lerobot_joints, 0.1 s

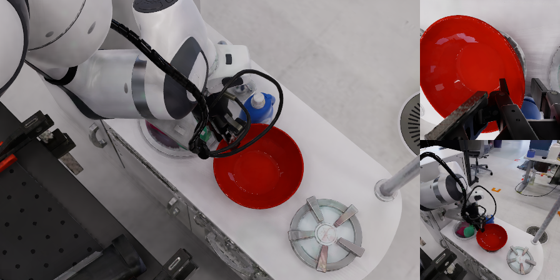R joints 25 80 -18 -87 -13 160 30, 579 20 75, 3 -39 -92, -7 92 -39, 32. Camera 322 -206 1036, 23 24 -94, 72 -69 0
{"j1.pos": 25.3, "j2.pos": 80.4, "j3.pos": -18.5, "j4.pos": -87.1, "j5.pos": -13.5, "j6.pos": 160.5, "j7.pos": 29.8, "grip.pos": 37}

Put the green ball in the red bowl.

{"j1.pos": 26.5, "j2.pos": 74.9, "j3.pos": -18.1, "j4.pos": -92.9, "j5.pos": -14.1, "j6.pos": 161.1, "j7.pos": 28.5, "grip.pos": 36}
